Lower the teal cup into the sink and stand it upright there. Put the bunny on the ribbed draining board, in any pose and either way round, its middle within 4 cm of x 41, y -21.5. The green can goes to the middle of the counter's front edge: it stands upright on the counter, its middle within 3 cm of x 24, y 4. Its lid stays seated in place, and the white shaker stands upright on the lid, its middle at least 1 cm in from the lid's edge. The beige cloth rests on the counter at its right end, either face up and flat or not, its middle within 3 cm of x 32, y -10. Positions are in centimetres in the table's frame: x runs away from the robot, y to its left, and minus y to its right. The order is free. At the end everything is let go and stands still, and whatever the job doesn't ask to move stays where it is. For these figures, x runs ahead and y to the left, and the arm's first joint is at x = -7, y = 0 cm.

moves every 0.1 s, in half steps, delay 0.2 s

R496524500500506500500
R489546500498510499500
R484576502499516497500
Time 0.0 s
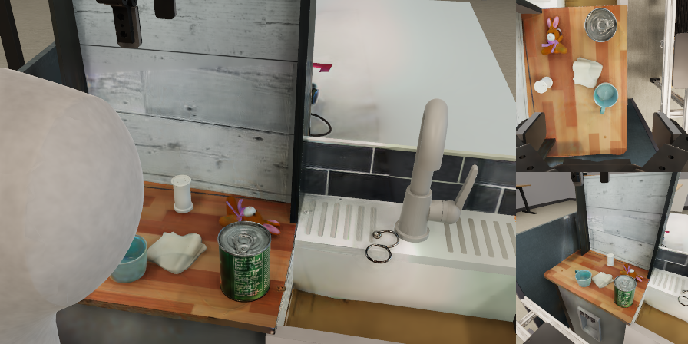C532 R474548387500600499478500402085e449465272

R478598502497520497500
R475606503496522499500
R475610503496524499500
R474610505496524500500
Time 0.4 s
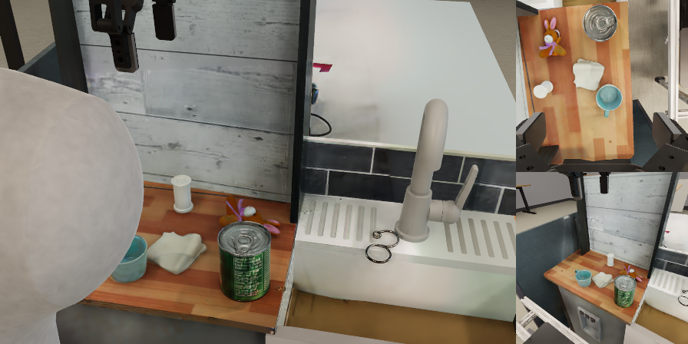C532 R473558387503600500471501404085e449464274

R474610505496526500500
R473610504497526501500
R471612502497526501500
R471612502497526501500
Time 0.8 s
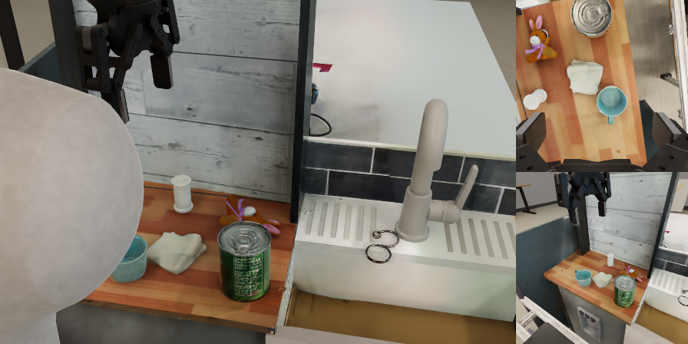C532 R470570388504600500462501407085e449461279

R470612499497526501500
R469612497497528501500
R467610496497528503500
R476582495497520503500
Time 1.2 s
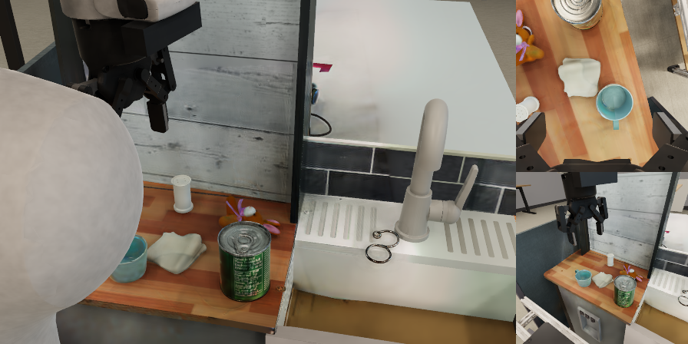C532 R466584389505600500452502412085e449458290

R478576496497518503500
R482568497499518502500
R480566497499518502500
R481564495499516502500
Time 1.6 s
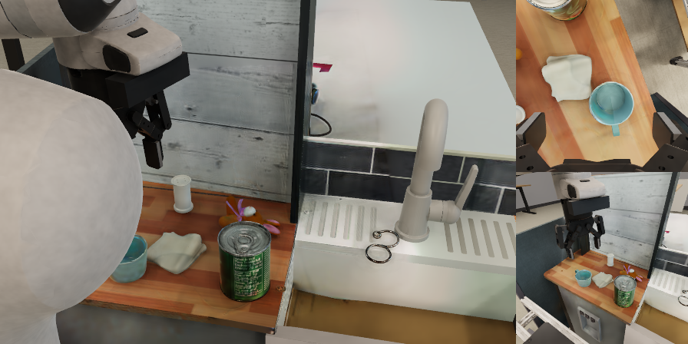C532 R463596388505600500445502417085e451456301

R483556494497514501500
R487550495497512501500
R491542495497510501500
R493538495497508501500
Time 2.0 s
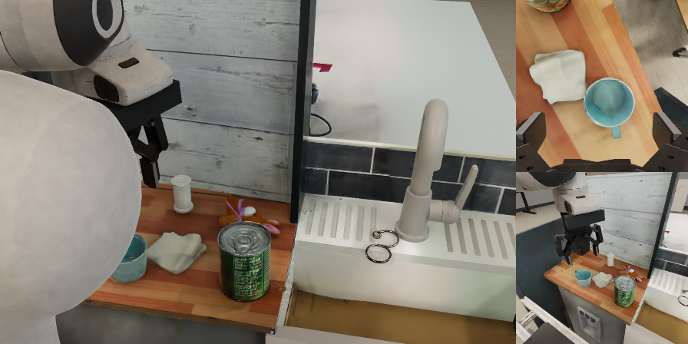C532 R460603388504600500439503421085e452456310

R493534495498508499500
R493534497498508499500
R493534497498506499500
R495530496
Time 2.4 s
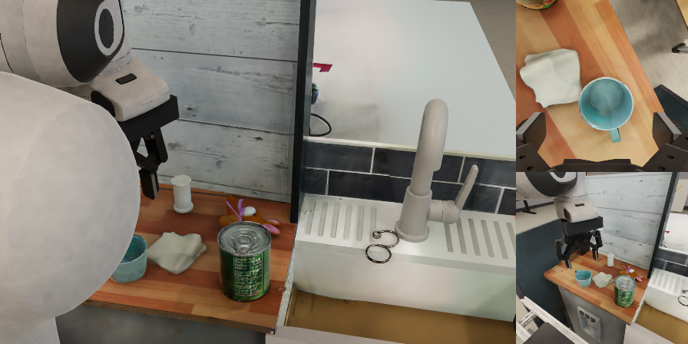C532 R460606388504600500436502423085e452456315

R495524496
R497520497
R496516499
R496514499
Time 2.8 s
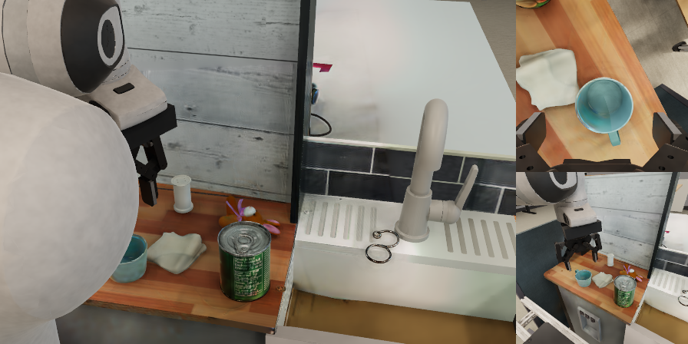C532 R459608388504600500435502424085e453457318

R496512499
R498512499
R498510499
R499506502
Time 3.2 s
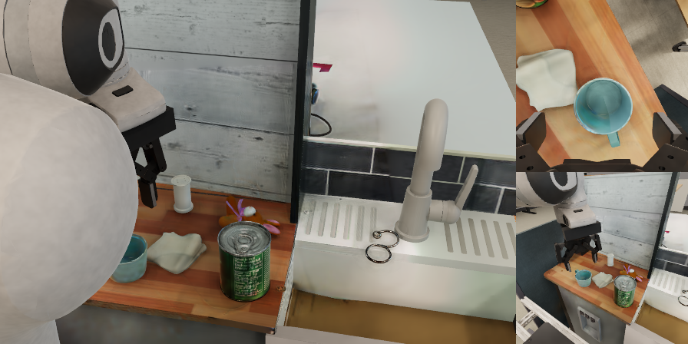C532 R459609388504600499435502424085e453457319

hold
R500498504
R501496503
hold
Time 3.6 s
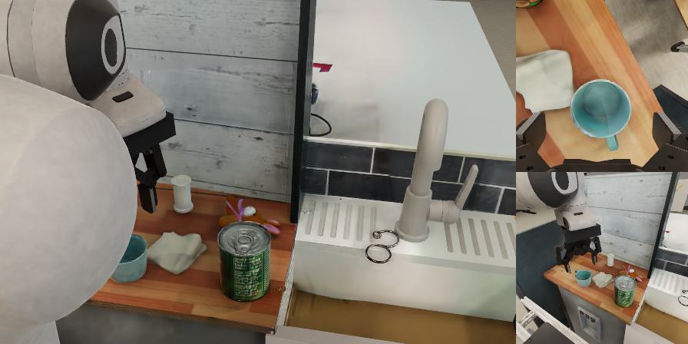C532 R459611387504600499435502424085e454457321

hold
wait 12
R501518496
R503534497
R503536499
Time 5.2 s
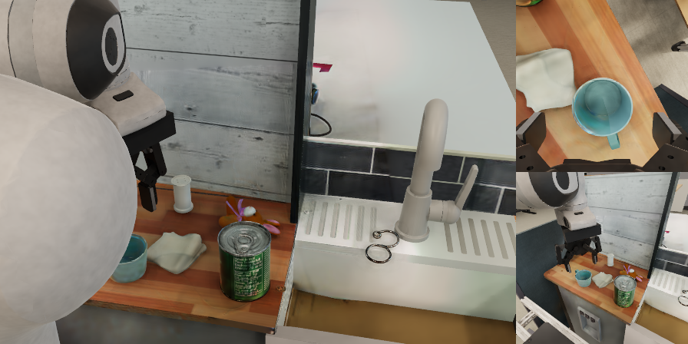C532 R459610388504600499435502424085e454457322

R498546499
R491550501
R490550505
R489546506502504505500
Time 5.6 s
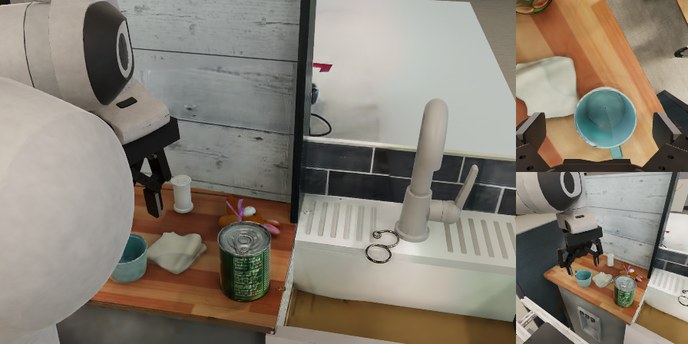C532 R461613387507600498435503424085e456458324

R492542510502504505500
R493538512502504507500
R491538512502502507500
R489536513500502506500
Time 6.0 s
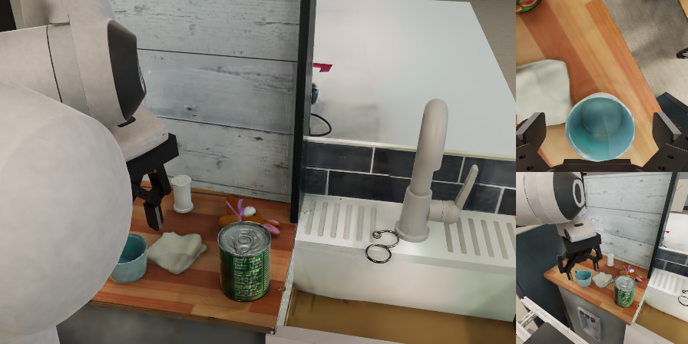C532 R461617386507600499435504424085e459459330

R487532512
R484526513
R484520513
R484516513
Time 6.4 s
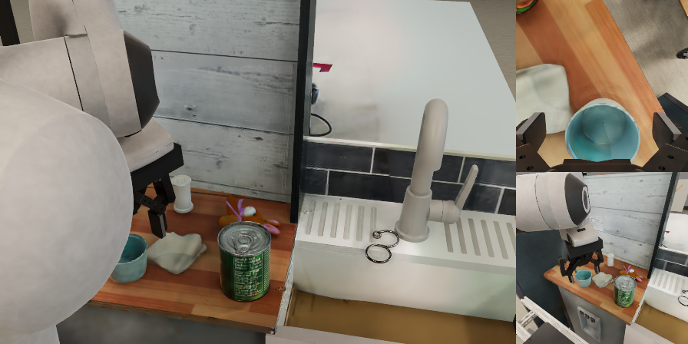C532 R461620386506600498434503425085e461460334

R485516511
R485516511
R488514508
R492512505501500503460
